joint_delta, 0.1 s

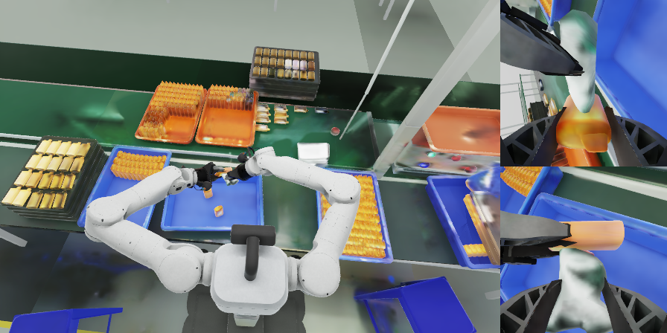R joints 10 -65 -19 -89 147 37 -18, 455 115 190, 10 63 -77, 49 -71 -51, 41. L joints 149 24 -123 -105 6 -20 2, 485 148 190, 51 -70 -50, -29 41 -87, 40. Camera -189 10 1273, 55 1 -83, 5 -100 2

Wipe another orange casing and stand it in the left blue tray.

R489514489525471513522459 L502503499500500497503460
